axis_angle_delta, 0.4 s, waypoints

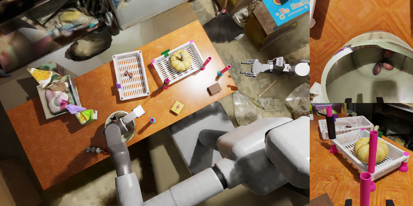R 323 -233 165, 55 79 -26, 82 -57 0, 43. L 362 481 163, 10 5 -99, -99 -11 -11, 31. Camera 280 312 1258, 8 -4 -100, -46 -89 0

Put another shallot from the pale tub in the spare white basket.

right position: 0.0 0.0 0.0; rotation: -0.90 0.35 -0.26 0.1; gripper: 4.4
left position: -1.8 1.2 -0.8; rotation: 0.44 0.40 -0.80 4.7; gripper: 3.2
